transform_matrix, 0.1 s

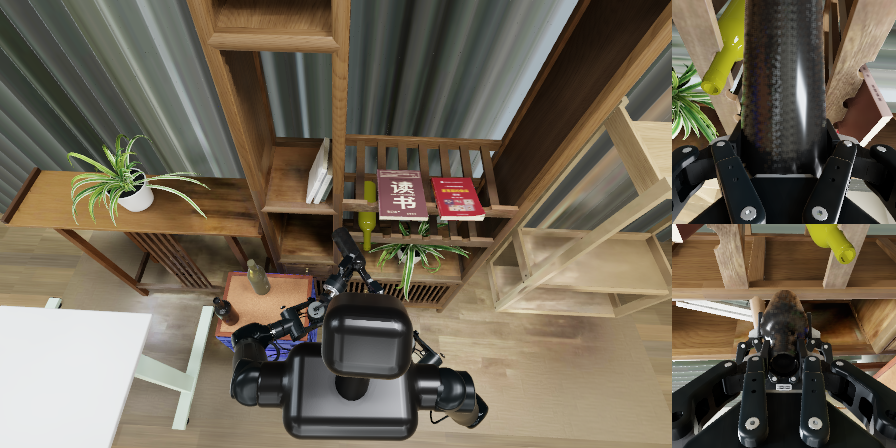R 379 -62 -268, 87 48 -6, -5 -3 -100, 30. L 469 -20 -275, 86 -51 -4, 6 3 100, 68. Camera -111 30 897, 52 2 -85, 5 -100 0
right matrix: 0.483 -0.053 0.874 0.379 -0.876 -0.031 0.482 -0.062 0.002 -0.998 -0.062 -0.268; gripper: 0.030
left matrix: 0.504 0.063 0.862 0.469 0.862 0.031 -0.506 -0.020 -0.058 0.998 -0.039 -0.275; gripper: 0.068

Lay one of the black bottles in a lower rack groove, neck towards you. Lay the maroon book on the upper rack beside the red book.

right matrix: 0.483 -0.063 0.873 0.378 -0.875 -0.032 0.482 -0.062 -0.002 -0.997 -0.071 -0.271; gripper: 0.000
left matrix: 0.504 0.065 0.861 0.469 0.862 0.029 -0.507 -0.020 -0.058 0.997 -0.042 -0.276; gripper: 0.028
